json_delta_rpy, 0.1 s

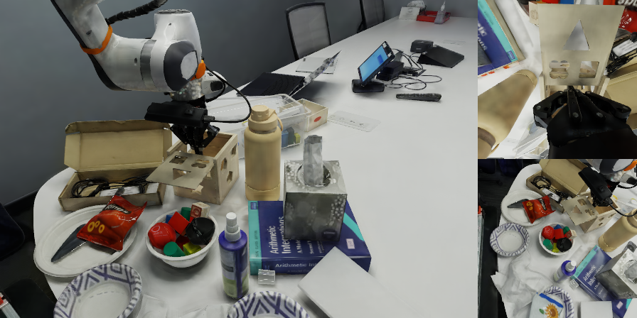R 557 200 127, 9 3 -100, -32 95 0, 0. Camera 69 -349 558, 65 55 -53, 63 -78 -4

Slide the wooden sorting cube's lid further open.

{"arm": {"position": {"x": 0.4, "y": -0.2, "z": -0.1}}}
